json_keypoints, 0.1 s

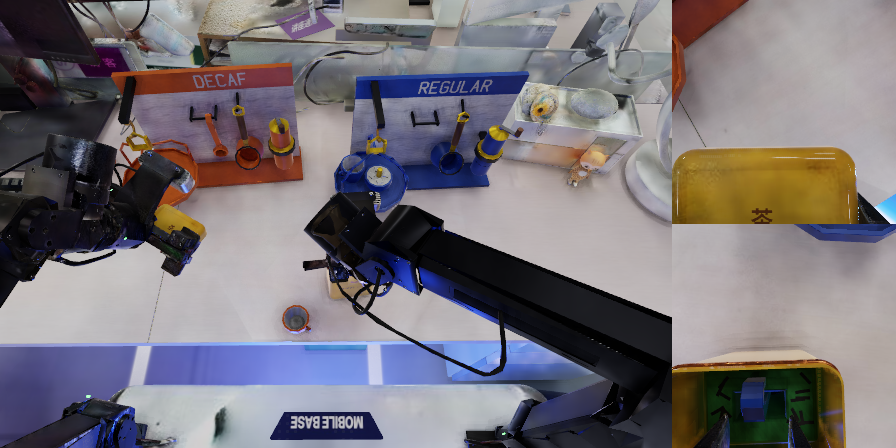R 263 -48 124, 43 5 -90, 13 -99 0, 27. L 270 227 198, 44 -23 -87, -50 -86 -3, 83. Camera 0 -5 716, 48 -2 -88, 1 -100 2
{"right": {"points": [212.2, -54.0, 232.0, 260.3, -24.7, 123.4, 266.2, -71.3, 123.6]}, "left": {"points": [217.9, 254.0, 302.4, 244.1, 182.2, 196.5, 296.2, 271.3, 199.3]}}

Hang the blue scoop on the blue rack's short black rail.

{"right": {"points": [214.3, -52.8, 225.9, 260.8, -23.2, 116.8, 267.4, -69.1, 117.0]}, "left": {"points": [217.8, 254.0, 302.3, 247.7, 188.6, 196.6, 292.3, 264.8, 198.9]}}
